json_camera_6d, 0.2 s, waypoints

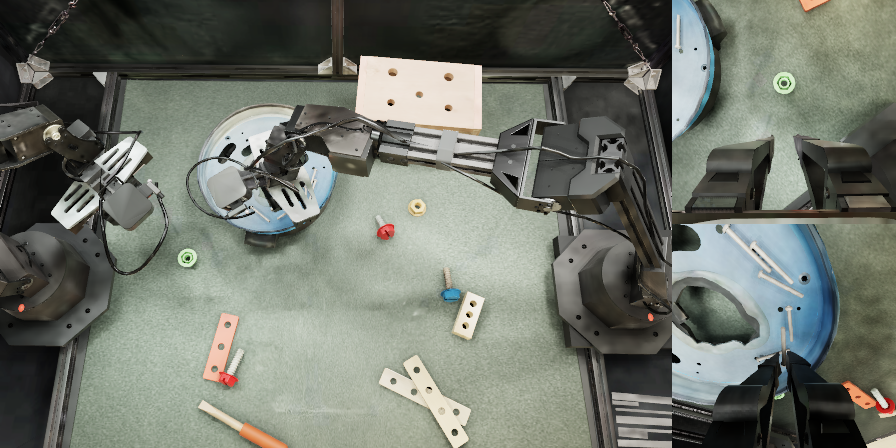R -97 -30 853, -26 41 87, 49 84 -25, 3. L -309 -16 819, 21 47 86, -63 74 -25, 15. Camera 887, 0 -32 -95
{"right": {"position": [-0.097, -0.030, 0.853], "rotation": [0.836, -0.360, 0.414, 0.486, 0.837, -0.252], "gripper": 0.003}, "left": {"position": [-0.309, -0.016, 0.819], "rotation": [0.751, 0.483, -0.451, -0.626, 0.737, -0.253], "gripper": 0.015}}

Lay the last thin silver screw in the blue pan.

{"right": {"position": [-0.092, -0.021, 0.876], "rotation": [0.844, -0.359, 0.399, 0.486, 0.826, -0.286], "gripper": 0.000}, "left": {"position": [-0.308, -0.016, 0.819], "rotation": [0.751, 0.482, -0.451, -0.626, 0.738, -0.253], "gripper": 0.016}}
